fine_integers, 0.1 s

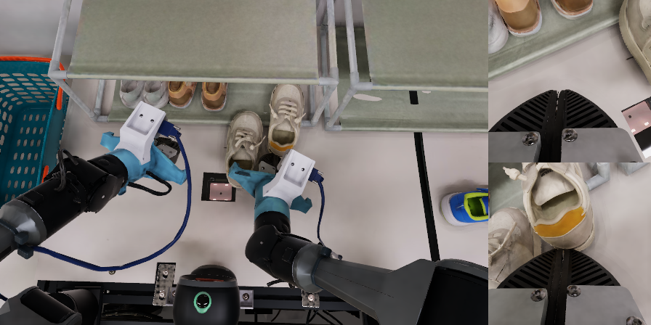R 288 -75 186, 77 -4 -63, -33 -88 -34, 0. L 309 134 206, 52 -25 -81, -44 -90 0, 0. Camera 88 -18 846, 29 0 -96, 3 -100 0
28783,-7455,18584,-26080,6799,-12536,0,30947,13450,20576,27941,-6417,8975,0

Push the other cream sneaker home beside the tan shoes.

30390,-8869,18696,-26705,6009,-14304,0,30936,13430,20576,27936,-6421,8967,0
